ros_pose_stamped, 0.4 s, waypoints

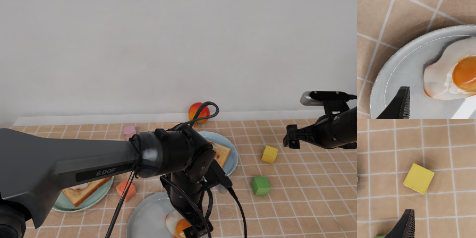R 376 -302 136, 50 -1 -87, -1 -100 0, 96. L 236 7 56, -2 2 -100, -91 -41 1, 95. Camera 18 22 544, 73 -1 -68, -1 -100 1
right_pose: {position: {x: 0.3759, y: -0.3018, z: 0.1358}, orientation: {x: 0.966, y: -0.006, z: 0.258, w: 0.002}}
right_gripper: {position: 0.0957}
left_pose: {position: {x: 0.2356, y: 0.0068, z: 0.0558}, orientation: {x: -0.838, y: 0.545, z: 0.013, w: 0.005}}
left_gripper: {position: 0.0955}

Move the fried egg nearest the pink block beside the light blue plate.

right_pose: {position: {x: 0.3758, y: -0.3020, z: 0.1360}, orientation: {x: 0.966, y: -0.006, z: 0.258, w: 0.002}}
right_gripper: {position: 0.0968}
left_pose: {position: {x: 0.2325, y: 0.0013, z: 0.0091}, orientation: {x: -0.837, y: 0.547, z: 0.017, w: 0.005}}
left_gripper: {position: 0.0962}
